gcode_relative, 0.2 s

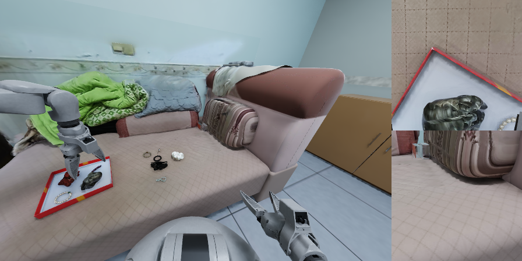R 335 -263 126, 93 -1 -38, 0 -100 1, 119. L 428 512 152, 3 12 -99, -93 37 1, 111. Base. Camera 35 22 592, 88 -2 -48, 0 -100 4

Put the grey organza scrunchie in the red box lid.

T2 G91 G1 X1.3 Y-8.6 Z9.1 A0.3 B-0.6 C-0.1 S112.4
